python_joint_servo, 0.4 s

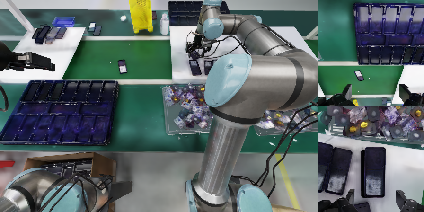R joints 86 -52 68 -106 -90 -10, 747 -225 139, 1 0 -100, -10 100 0, 78. L joints 73 -126 111 -103 -81 -15, 374 370 436, 49 1 -87, -1 100 0, 88. Camera 77 2 762, 46 0 -89, 0 -100 0
right.servo_j([1.503, -0.911, 1.181, -1.847, -1.572, -0.168])
right.gripper.move(0.078)
left.servo_j([1.270, -2.202, 1.933, -1.793, -1.419, -0.269])
left.gripper.move(0.088)

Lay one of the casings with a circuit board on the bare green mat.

right.servo_j([1.509, -0.882, 1.145, -1.829, -1.574, -0.165])
